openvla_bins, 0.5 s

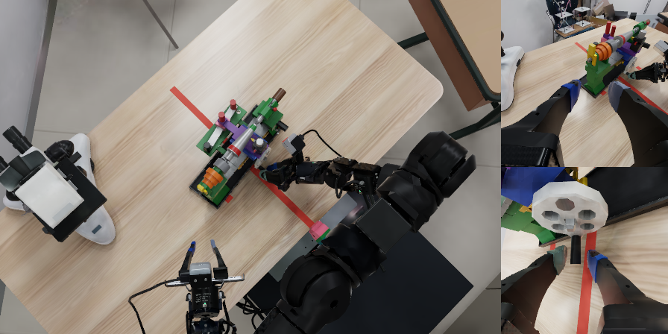R 40 13 1400, -85 -1 52, 47 -43 77, 25. L -103 166 1177, -7 -88 47, 100 -7 2, 33. Camera 1402, 0 -23 -97

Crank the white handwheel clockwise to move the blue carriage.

127 127 128 128 127 130 16 128 128 128 128 128 128 85
